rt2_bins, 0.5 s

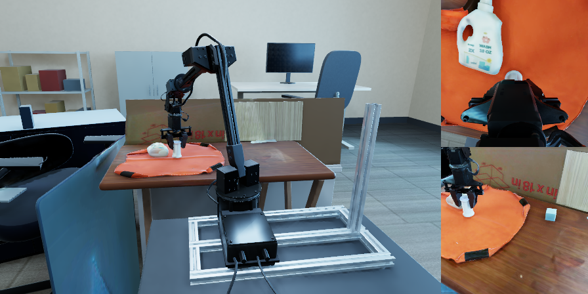R 315 137 45, 1 0 -100, 34 -94 1, 28. Camera -575 108 316, 95 -11 -30, -12 -99 1

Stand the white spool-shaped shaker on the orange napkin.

0 127 129 128 128 128 128 255
